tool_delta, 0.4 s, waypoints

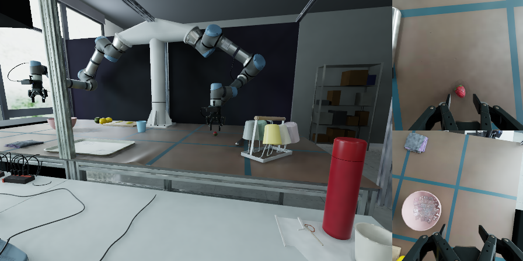R -1284 58 1556, 1 100 -8, -100 2 8, 87. L 138 237 1339, 0 100 0, -94 0 35, 61. Camera 282, 0 18 98, 100 0 0

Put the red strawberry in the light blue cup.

L505497522500500500460
